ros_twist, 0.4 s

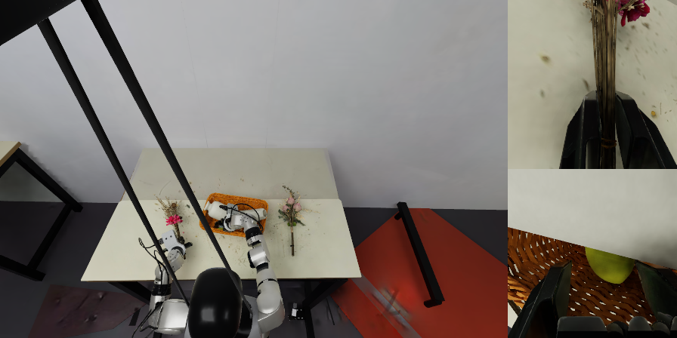R 370 49 51, 26 51 -82, 4 -85 -52, 51. L 323 229 38, 79 16 -59, 36 -90 24, 10. Camera -95 -66 1014, 64 -3 -76, -2 -100 2

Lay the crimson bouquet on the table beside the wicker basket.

right_twist: {linear: {x: -0.023, y: -0.068, z: 0.106}, angular: {x: 0.02, y: -0.18, z: 0.04}}
right_gripper: {position: 0.052}
left_twist: {linear: {x: -0.040, y: -0.050, z: 0.078}, angular: {x: 0.01, y: -0.26, z: -0.61}}
left_gripper: {position: 0.000}
